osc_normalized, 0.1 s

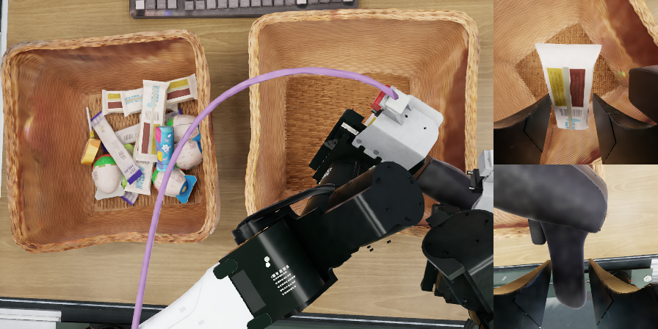R 206 -192 236, 40 -3 -92, -7 -100 0, 40. L 328 -90 229, 64 -40 -66, -54 -84 -1, 45. Camera 286 -11 855, 3 11 -99, 2 -99 -11

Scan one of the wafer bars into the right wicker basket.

[0.000, 0.000, 0.000, 0.000, 0.000, 0.000, 1.00, 0.041, -0.022, -0.074, 0.010, 0.010, -0.003, 0.02]
